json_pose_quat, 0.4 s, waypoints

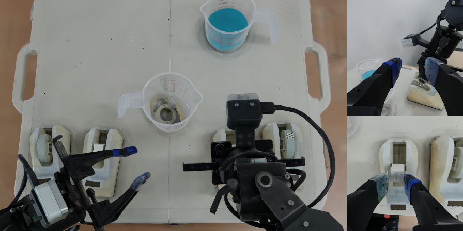R 293 -90 77, 41 2 -91, 5 -100 0, 18. L 252 49 203, 45 -87 21, -88 -48 -8, 29. Camera 157 -10 733, 29 3 -96, 0 -100 -3
{"right": {"position": [0.293, -0.090, 0.077], "rotation": [0.004, -0.978, -0.024, -0.209], "gripper": 0.018}, "left": {"position": [0.252, 0.049, 0.203], "rotation": [0.375, 0.523, -0.348, 0.682], "gripper": 0.029}}

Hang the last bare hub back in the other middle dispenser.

{"right": {"position": [0.298, -0.090, 0.069], "rotation": [0.009, -0.978, -0.025, -0.208], "gripper": 0.000}, "left": {"rotation": [0.374, 0.523, -0.344, 0.683], "gripper": 0.030}}
